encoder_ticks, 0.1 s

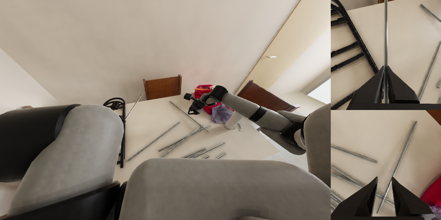R joints -31 46 -39 -115 17 61 -38, 518 -116 119, 22 36 -91, 87 -50 1, 34. L joints -15 94 -39 -117 82 16 -5, 440 340 90, 53 -29 -79, -22 -95 20, 8. Torso joints 685. Base. Camera 68 61 599, 69 0 -72, 2 -100 2
1692,2576,1605,736,2245,2746,1617,34,1878,3120,1599,713,2977,2226,1989,8,685,0,0,2048

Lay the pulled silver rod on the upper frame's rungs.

1774,2611,1689,698,2322,2755,1687,35,1878,3130,1581,727,3051,2196,2019,0,685,0,0,2048
